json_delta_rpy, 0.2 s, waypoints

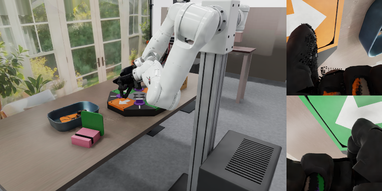R 557 -26 77, -12 22 -97, -88 -48 0, 0, tips 8 -150 185, 8 -140 173, 0 -131 118, 8 -123 102, 20 -127 101. L 453 98 73, 0 0 -100, 87 49 0, 0, tips -8 159 180, -5 147 170, -19 132 96, -3 134 89, 8 132 78. Camera -325 938 550, 56 -73 -38, -79 -61 0

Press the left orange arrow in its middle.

{"right": {"position": {"x": -0.1, "y": 0.5, "z": -0.2}, "rotation": {"roll": 0.0, "pitch": 0.1, "yaw": 0.0}, "thumb": {"thumb_x": -0.1, "thumb_y": -0.1, "thumb_z": 0.0}, "middle": {"middle_x": 0.0, "middle_y": 0.0, "middle_z": -0.1}, "ring": {"ring_x": 0.1, "ring_y": 0.0, "ring_z": 0.1}, "little": {"little_x": 0.1, "little_y": 0.0, "little_z": 0.1}}, "left": {"position": {"x": -0.1, "y": -0.2, "z": -0.1}, "rotation": {"roll": -0.1, "pitch": 0.0, "yaw": 0.0}, "middle": {"middle_x": -0.1, "middle_y": 0.0, "middle_z": -0.1}}}
